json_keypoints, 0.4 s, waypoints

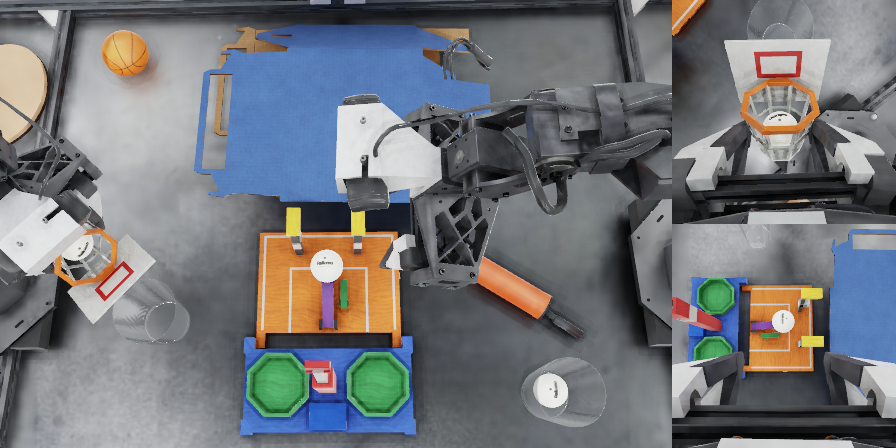R 1 -44 228, 0 44 -90, 100 0 0, 67. L 8 297 141, -17 -17 -97, -75 66 1, 57. Camera -173 -7 781, 30 2 -95, 0 -100 -2
{"right": {"points": [1.6, -96.3, 335.4, -42.3, -43.6, 227.8, 44.3, -43.5, 227.4]}, "left": {"points": [28.1, 317.3, 257.8, -21.1, 322.4, 141.9, 36.5, 271.2, 140.8]}}

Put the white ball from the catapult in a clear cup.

{"right": {"points": [1.9, -35.3, 325.8, -37.0, -10.1, 208.4, 41.1, -10.1, 208.5]}, "left": {"points": [26.8, 322.1, 250.3, -16.5, 324.4, 133.6, 33.0, 280.1, 133.2]}}
